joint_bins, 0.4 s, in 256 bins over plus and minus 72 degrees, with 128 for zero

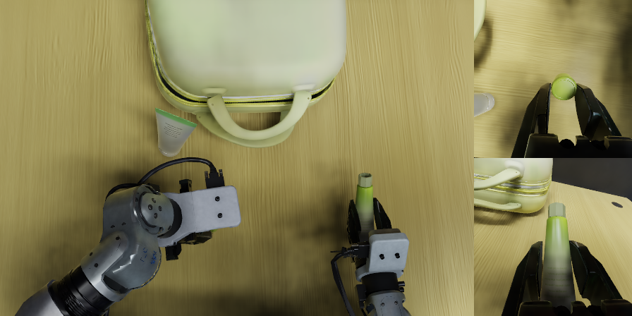R joints 2 -39 31 -42 25 20 -40, 258 -135 97, 97 2 -25, 6 -99 15, 28. L joints -42 67 -22 -30 -25 56 -67, 229 102 99, 2 -59 -81, -99 -12 6, 25. Camera 148 200 841, 23 -18 -96, -1 -98 19

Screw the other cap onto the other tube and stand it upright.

119 105 126 147 101 92 162 0 153 103 178 117 96 151 150 0
